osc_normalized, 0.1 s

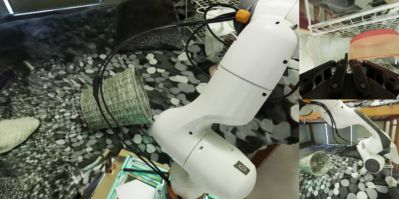R 751 -137 269, 86 45 -26, -45 89 5, 7. Camera -262 7 857, 61 27 -74, 41 -91 0

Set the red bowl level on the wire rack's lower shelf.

[0.006, 0.021, -0.030, -0.008, 0.012, 0.000, 1.00]
